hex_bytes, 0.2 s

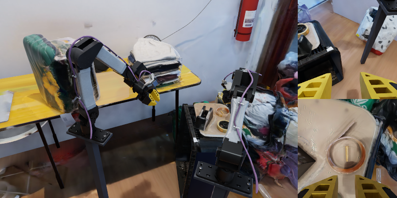R 472 756 1045, -9 93 37, 97 0 23, 16. L 35 620 867, 77 48 -42, -47 -1 -88, 30. Camera 721, 0 57 82, 100 0 0

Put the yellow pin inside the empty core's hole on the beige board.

802804809807801801D6C800800800800800800ADF
